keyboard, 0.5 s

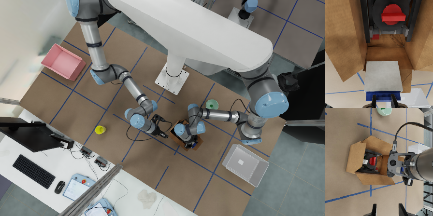R 20 1022 -78, 55 77 -33, 67 -64 -38, 42. L 263 1161 -162, 49 76 -42, 66 0 75, 30. Camera 1362, 0 99 12, 100 0 0

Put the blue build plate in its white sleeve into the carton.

L> d1 f54 s3 i2 j3 x14
